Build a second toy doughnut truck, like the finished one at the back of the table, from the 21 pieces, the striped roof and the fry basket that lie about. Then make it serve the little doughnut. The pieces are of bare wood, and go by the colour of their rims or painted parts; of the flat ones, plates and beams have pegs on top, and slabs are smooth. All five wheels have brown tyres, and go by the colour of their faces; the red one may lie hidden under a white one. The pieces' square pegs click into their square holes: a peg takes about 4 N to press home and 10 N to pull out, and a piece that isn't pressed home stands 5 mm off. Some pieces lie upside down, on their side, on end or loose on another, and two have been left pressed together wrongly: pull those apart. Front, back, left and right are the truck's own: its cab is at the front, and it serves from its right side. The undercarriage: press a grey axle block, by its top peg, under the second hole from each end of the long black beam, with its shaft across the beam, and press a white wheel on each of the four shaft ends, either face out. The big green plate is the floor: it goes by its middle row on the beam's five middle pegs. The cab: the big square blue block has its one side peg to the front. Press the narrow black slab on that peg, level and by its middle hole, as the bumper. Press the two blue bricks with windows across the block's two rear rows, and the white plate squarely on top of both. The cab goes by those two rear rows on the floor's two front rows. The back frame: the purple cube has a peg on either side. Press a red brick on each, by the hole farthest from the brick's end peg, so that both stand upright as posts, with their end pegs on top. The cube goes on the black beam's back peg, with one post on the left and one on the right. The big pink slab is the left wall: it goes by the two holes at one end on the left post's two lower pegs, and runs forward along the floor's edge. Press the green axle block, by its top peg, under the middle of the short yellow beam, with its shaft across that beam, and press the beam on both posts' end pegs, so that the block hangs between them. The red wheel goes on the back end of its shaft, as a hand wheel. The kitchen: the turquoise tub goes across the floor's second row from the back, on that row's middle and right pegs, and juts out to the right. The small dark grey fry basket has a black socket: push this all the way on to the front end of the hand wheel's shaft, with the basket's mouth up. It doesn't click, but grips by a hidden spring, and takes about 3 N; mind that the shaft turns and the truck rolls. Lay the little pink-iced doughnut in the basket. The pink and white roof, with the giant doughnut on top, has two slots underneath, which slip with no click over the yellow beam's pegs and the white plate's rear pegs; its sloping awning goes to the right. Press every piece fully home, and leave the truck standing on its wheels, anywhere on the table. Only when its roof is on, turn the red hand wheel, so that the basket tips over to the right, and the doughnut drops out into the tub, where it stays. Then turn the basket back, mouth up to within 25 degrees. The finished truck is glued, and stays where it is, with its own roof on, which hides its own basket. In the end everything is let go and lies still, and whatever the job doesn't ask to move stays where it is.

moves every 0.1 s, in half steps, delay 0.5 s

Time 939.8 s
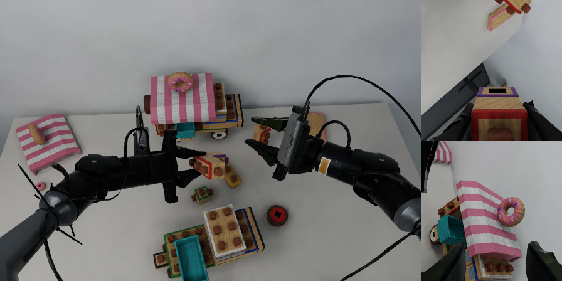C558 R518629336419519556521421557041 L494650328576550542501434575031

R541458558505536512500 L473514479523480523490
R533476548501528512500 L479512485519486517490
R539492552493530514500 L475484515526482507490
R543508558487532515500 L470458542532478500490
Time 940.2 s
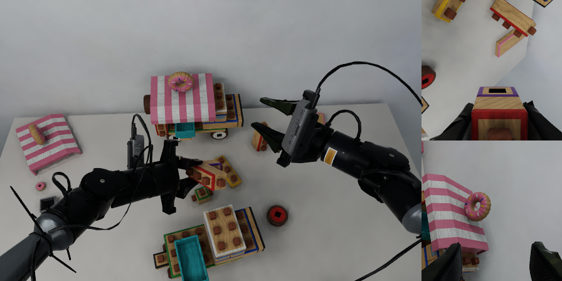C558 R521617342426512566527416546047 L490651324563557553504430571031

R551522567483536517500 L463440556540472498490
R552528569481538519500 L459434558544472496490
R549532563477536523500 L470446532544480496490
R545534558477534525500 L485460509542488496490
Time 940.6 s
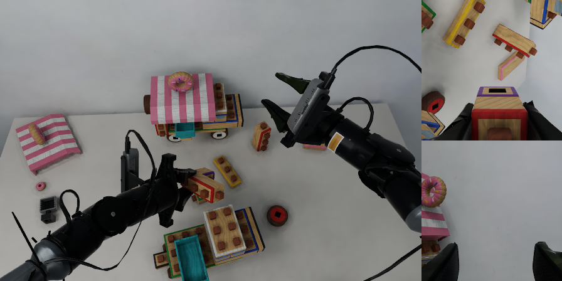C558 R526612348436507577538417540051 L487654321553558562505425566031

R541544548475530523500 L509486472540502496490
R538552540473528517500 L523504449536510494490
R529546528477520509500 L525504451530514494490
R531558516474520501500 L529488449531518490490
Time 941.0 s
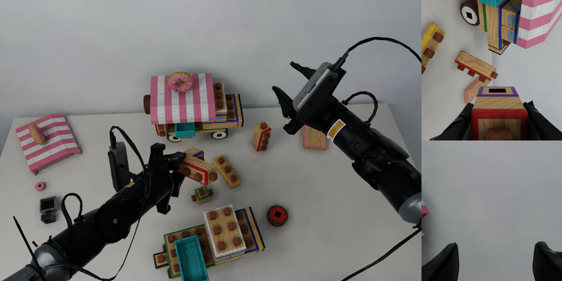C558 R534616358453510587554425538051 L481647330542544579495414550031

R536568508468520494500 L533474446535520484490
R528556503476514495500 L528472459529516486490
R530562498472516493500 L526470461525516485490
R534568494468518492500 L526474459521518487490
